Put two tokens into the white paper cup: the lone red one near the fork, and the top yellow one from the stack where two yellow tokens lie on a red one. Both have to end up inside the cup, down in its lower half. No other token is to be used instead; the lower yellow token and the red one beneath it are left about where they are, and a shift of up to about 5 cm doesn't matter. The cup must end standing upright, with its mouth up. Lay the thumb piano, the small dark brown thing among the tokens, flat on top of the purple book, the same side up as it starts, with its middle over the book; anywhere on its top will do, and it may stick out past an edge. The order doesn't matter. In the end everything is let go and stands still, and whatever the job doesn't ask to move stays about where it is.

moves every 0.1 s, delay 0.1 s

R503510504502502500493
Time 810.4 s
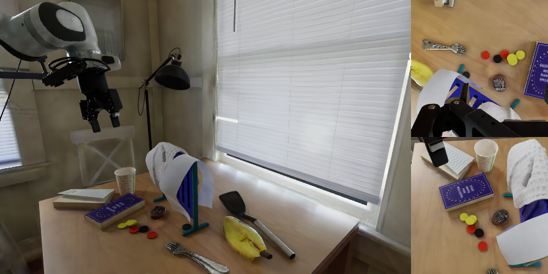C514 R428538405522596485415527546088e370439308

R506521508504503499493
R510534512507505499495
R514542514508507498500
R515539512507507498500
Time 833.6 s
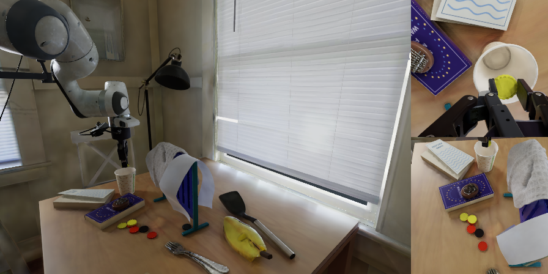C514 R412590473501600501477500597030e405473365

R497502501
hold
hold
hold
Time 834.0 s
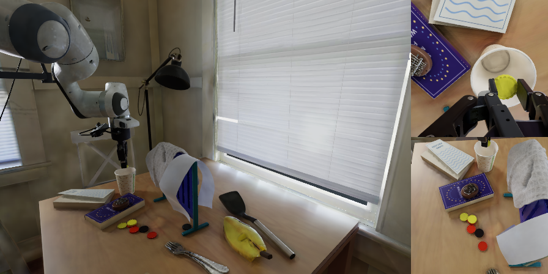C514 R411591474500600500478500598030e405474366

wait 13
R500510499
R500520499
R500524500
R500527503
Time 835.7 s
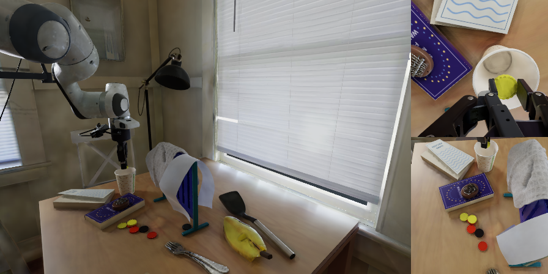C514 R411592473499600498478501598030e405475367

R499527506
R499524508
R500521509503500499490
R500516509503500499490
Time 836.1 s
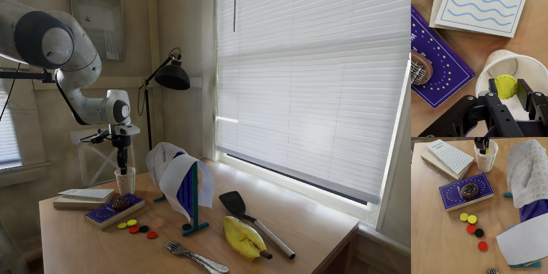C514 R411598472498600498478502598030e406477368

R501515509503500498490
R501515509503500498490
R501515509502500498490
R501514508502500498490
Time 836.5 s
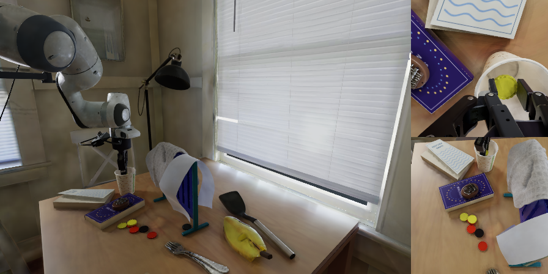C514 R411601472498600498478501598030e406478369

R502514509502500498490
R502511510503500498490
R502509510503500498490
R502508510503500498490
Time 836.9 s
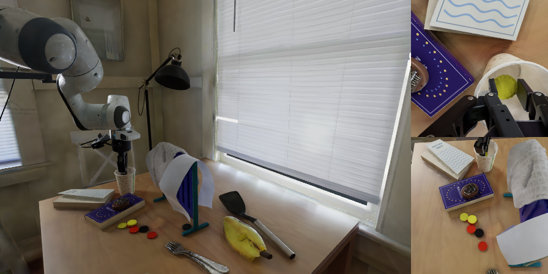C514 R411603472497600498478502598030e406479369

R502507510502500498490
R502507509502500498490
R502506508502500498490
R502505507
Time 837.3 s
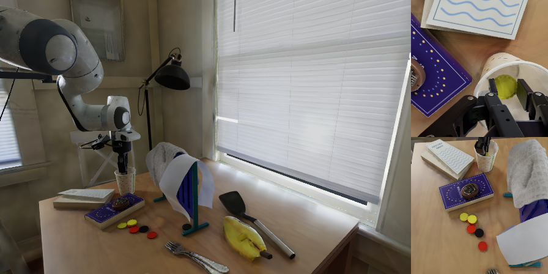C514 R411604473498600499478501597030e406480370

R501502505
R501500503
hold
hold
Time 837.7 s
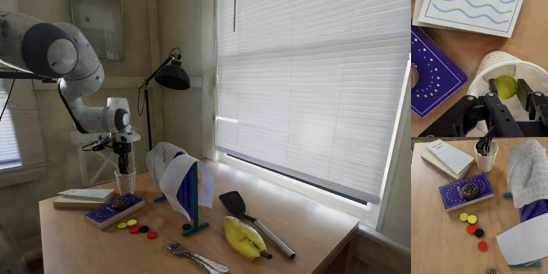C514 R411605474499600500478500598030e406481371

hold
hold
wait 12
R500500498499500500514
R500500498499500500511
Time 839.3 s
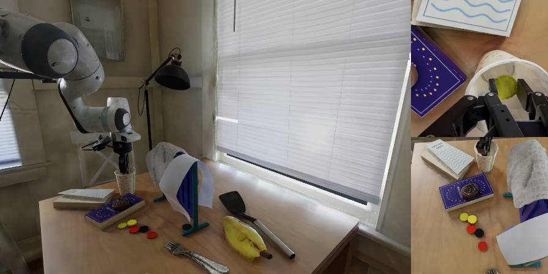C514 R411605475499600500478499598030e406481371

R500500499500500500511
hold
hold
hold
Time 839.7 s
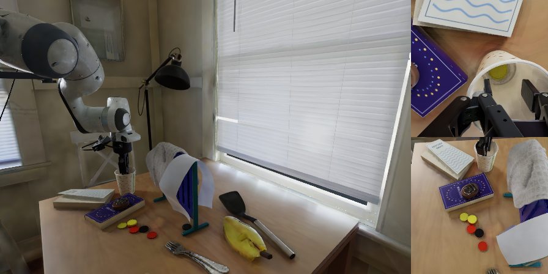C514 R411605474499600500478500598041e406481371

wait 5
R500488500
R500476500
R500458498
R499444495
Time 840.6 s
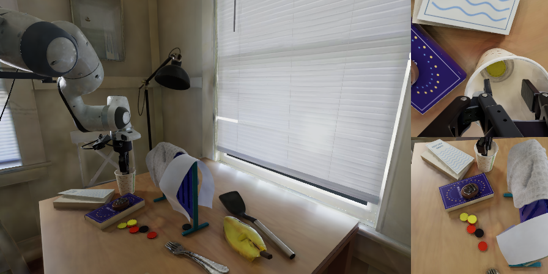C514 R412602475500600501478499598041e406480370

R504451480499501500500
R510463466499502500500
R515477455499502499500
R518491450499503500500
